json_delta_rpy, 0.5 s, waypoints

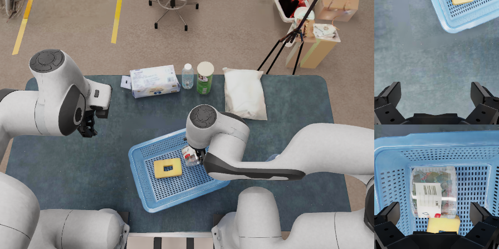R 293 -89 145, 0 0 -100, -94 -33 0, 85. L 330 240 322, -2 0 -100, -100 3 2, 85. Camera 34 -44 1120, 34 -1 -94, 2 -100 2

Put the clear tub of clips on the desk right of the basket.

{"right": {"position": {"x": 1.2, "y": 5.8, "z": -70.1}, "rotation": {"roll": 0.0, "pitch": 0.0, "yaw": 1.0}}}
